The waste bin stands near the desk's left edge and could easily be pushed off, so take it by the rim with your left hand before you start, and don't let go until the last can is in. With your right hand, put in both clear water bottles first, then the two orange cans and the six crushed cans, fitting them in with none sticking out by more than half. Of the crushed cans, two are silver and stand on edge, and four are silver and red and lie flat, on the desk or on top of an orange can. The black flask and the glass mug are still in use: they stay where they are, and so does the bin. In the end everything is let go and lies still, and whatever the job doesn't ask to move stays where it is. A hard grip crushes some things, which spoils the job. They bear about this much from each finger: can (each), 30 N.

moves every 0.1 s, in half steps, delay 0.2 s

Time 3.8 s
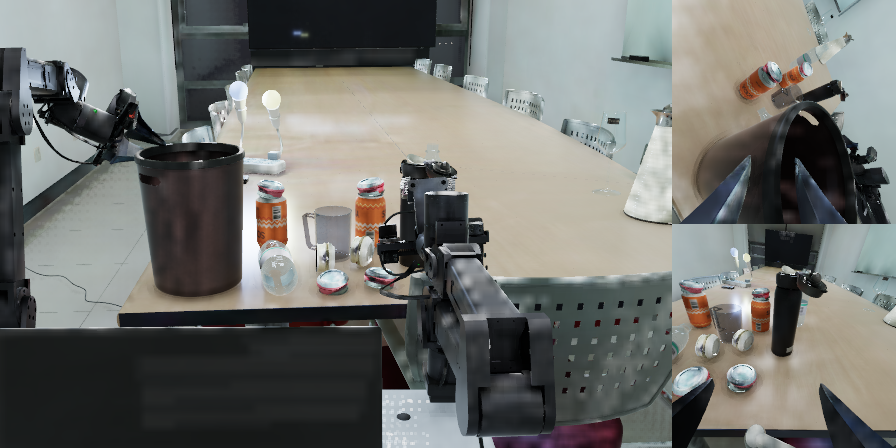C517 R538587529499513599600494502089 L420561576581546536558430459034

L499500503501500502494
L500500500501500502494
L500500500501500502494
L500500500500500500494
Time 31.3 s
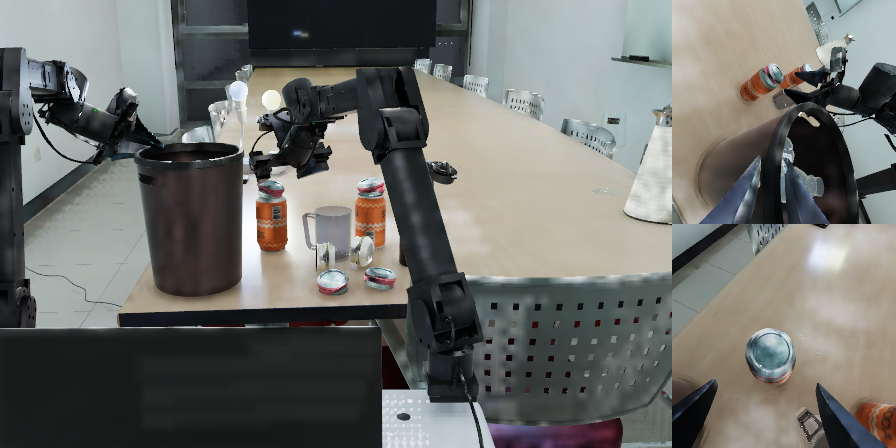C517 R473581602465566566588500547083 L420561576580547537559431459019

R500496500
hold
hold
R489520516
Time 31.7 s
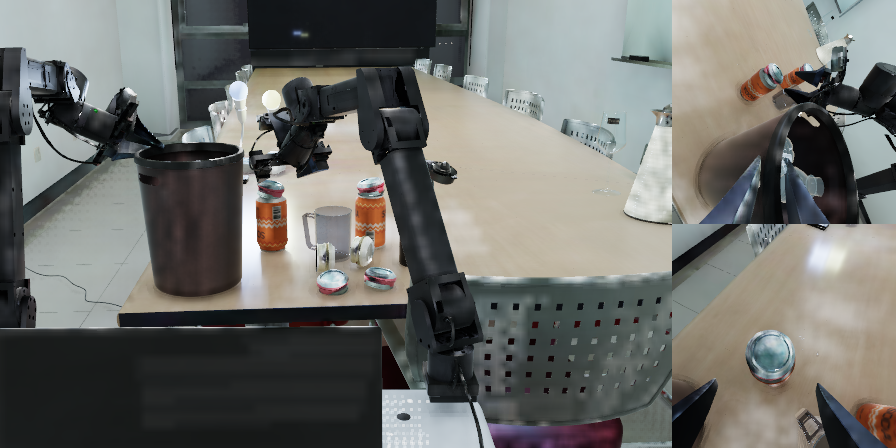C517 R473580602465566566588500547083 L420561576580547537559431459019

R478540529
R472556540
R473560541
R481540535499500498494
R486526527500500500494
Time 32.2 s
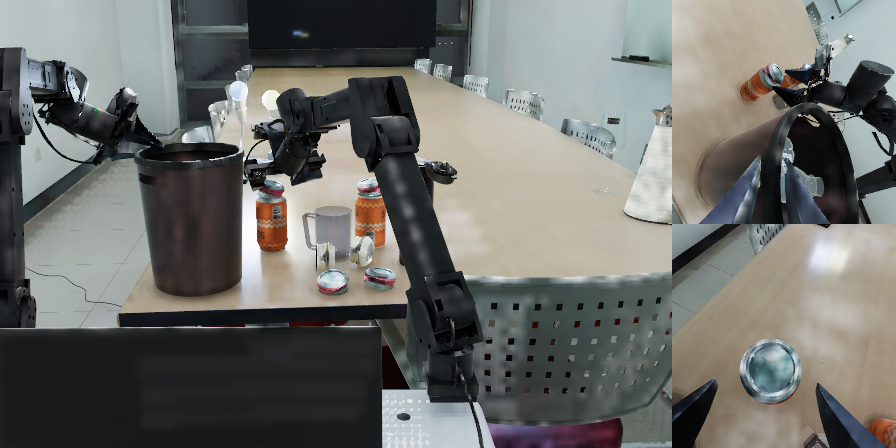C517 R470587607465566566588500548083 L420561576580547537559431459019

R492514514500500500487
R498512504499500498487
R498510501497500499487
R498508501497500499487
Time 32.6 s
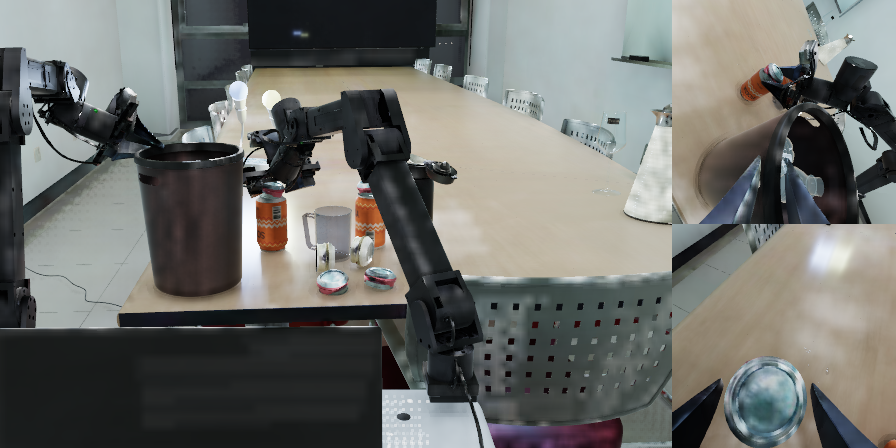C517 R467590611465565567588499547071 L420561576580547537559431459019

R500510500497500499487
R500512500497500499487
R500510500497500499487
R500508500499500498487
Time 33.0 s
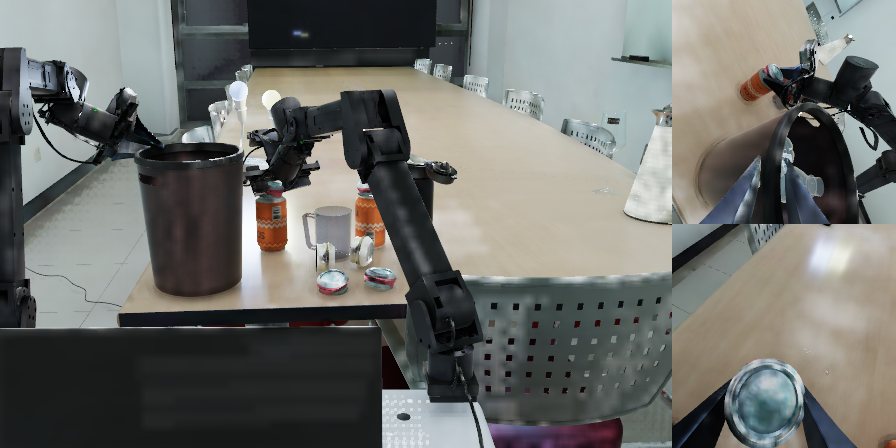C517 R467590612465565567588499547053 L420561576580547537559431459019

R502506499499500498494
R502506499500500500494
R502494499500500500494
R502482499499500498504
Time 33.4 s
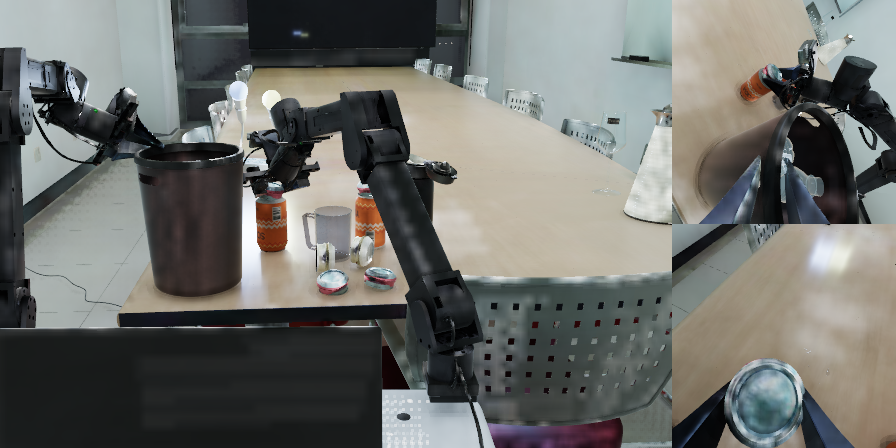C517 R467591612465565567588499547052 L420561576580547537559431459019

R503462494
R505444492
R504446491
R506452490
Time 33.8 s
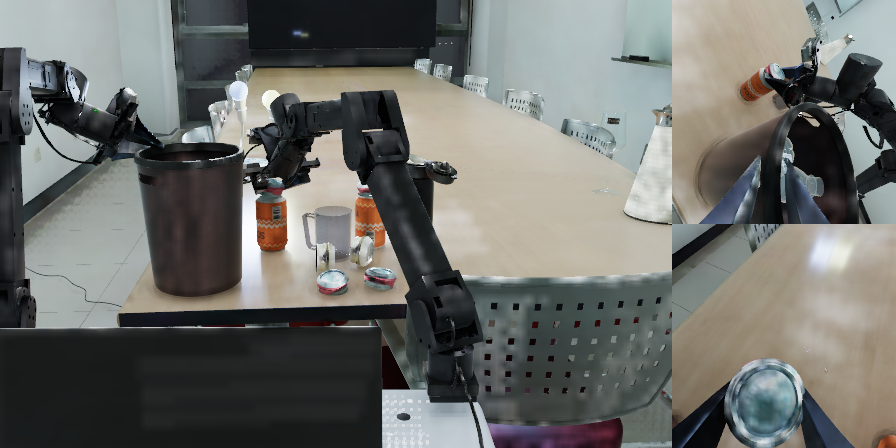C517 R467588611465567566588499547052 L420561576580547537559431459019

R505466492
R502472499
R500478500
R501480502
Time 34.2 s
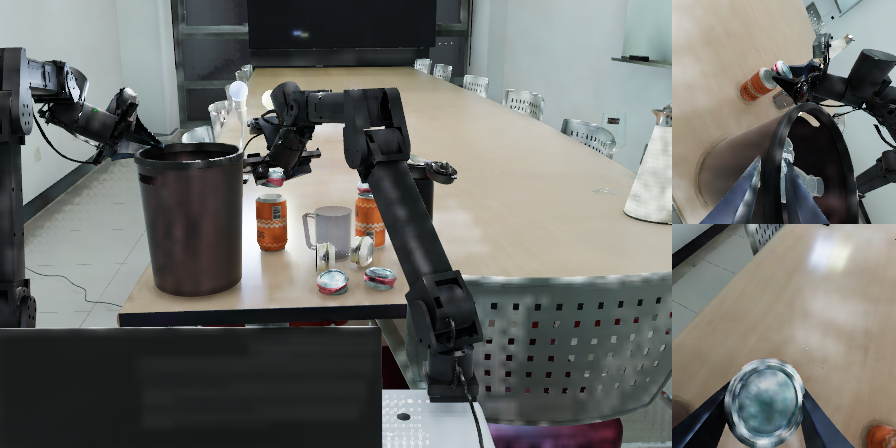C517 R468584609466568565588499547052 L420561576580547537559431459019

R501480502
R499480503
R499482503
R499488503
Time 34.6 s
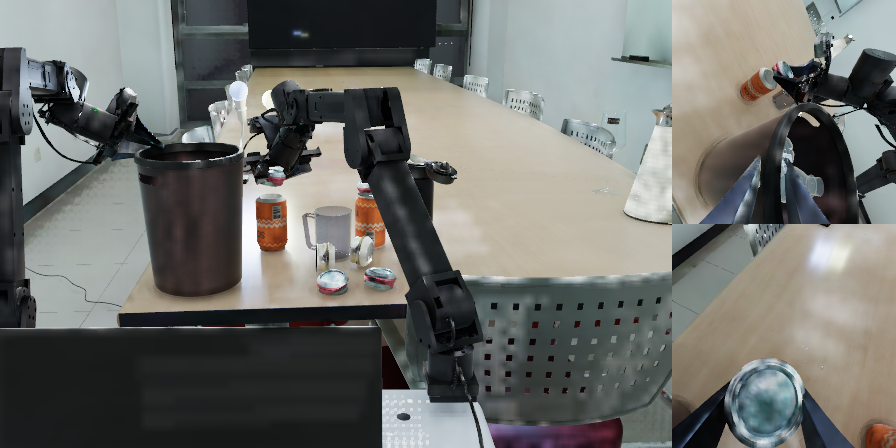C517 R468583609466568565588499547052 L420561576580547537559431459019

R500490500
R500494500
hold
R500504500
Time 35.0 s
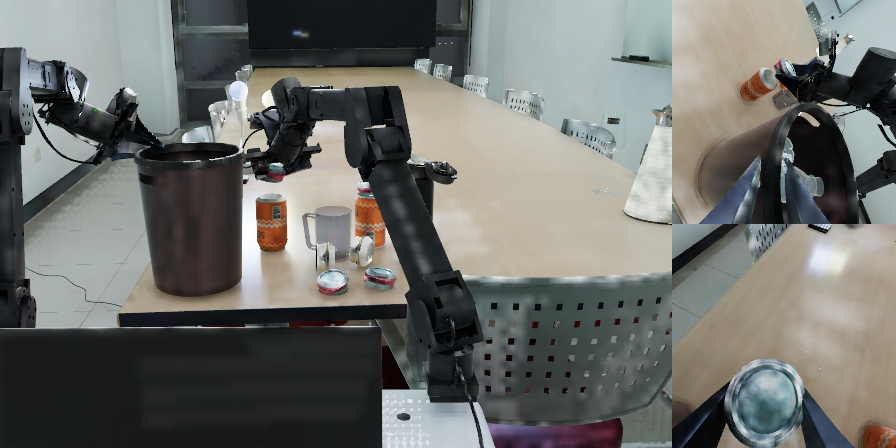C517 R468581610465566566588499547052 L420561576580547537559431459019

R500506500
R500506500
R500504500
R500504500
R500504500
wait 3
R511480487500496500500
R522456475503492501500
R515422454505488501500
R504398444508488502500
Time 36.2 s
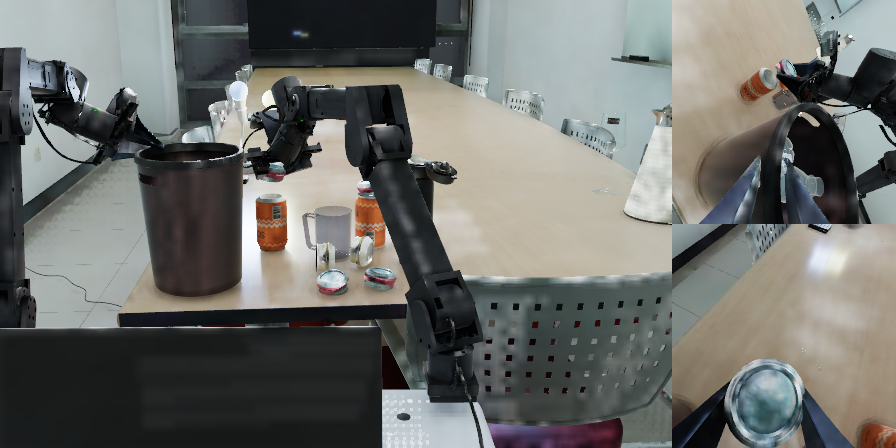C517 R469580608465567566588499548052 L420561576580547537559431459019

R479396429507488500500
R453402414507484500500
R436414408507486500500
R434422411510490501500
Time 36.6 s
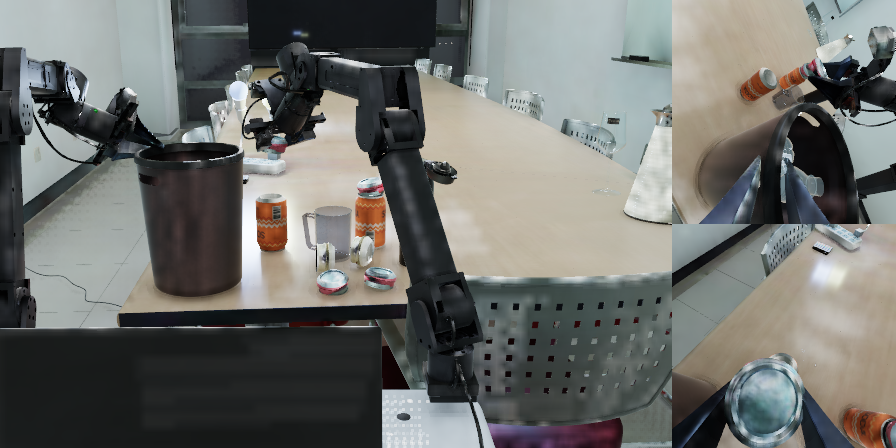C517 R469562598460563566585497553052 L420561576580547537559431459019

R432452412510492501500
R431476411507494500500
R436496424506496503500
R443506439506498503500
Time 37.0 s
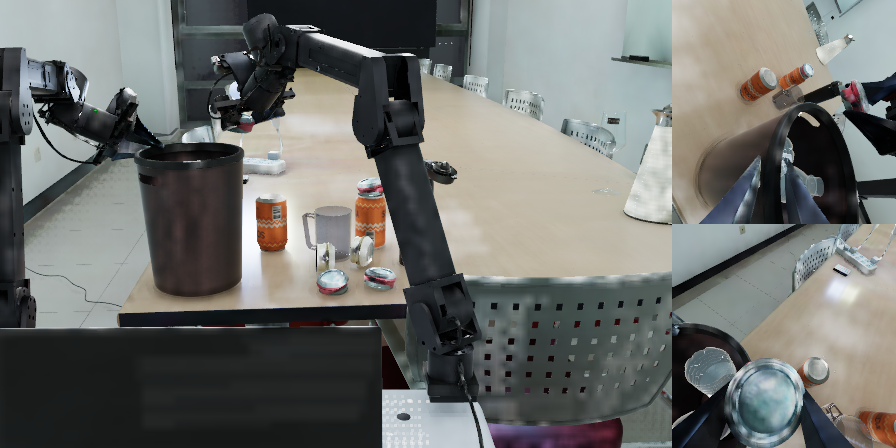C517 R454550580454560566579493561052 L420561576580547537559431459019

R441508475508498505500
R438506504508498505500
R435514532
R434524541500500500500
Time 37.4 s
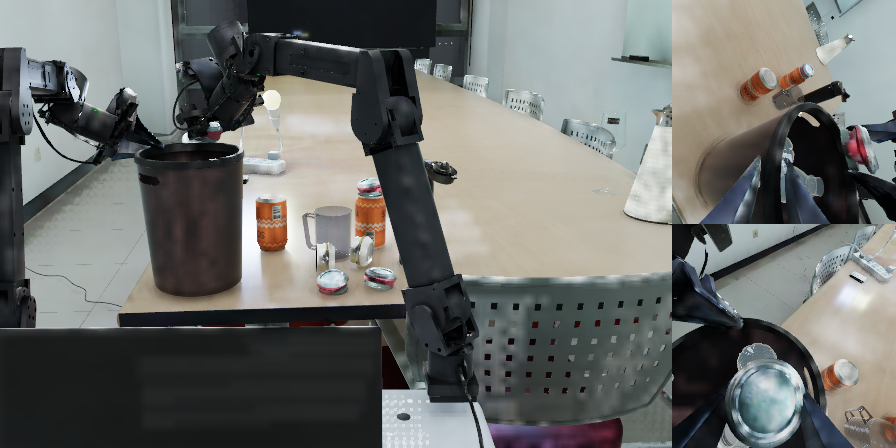C517 R441552569451557566576492564052 L420561576580547537559431459019

R451540531494498494500
R472558519488498491500
R491552508488500491500
R497542499489500493500
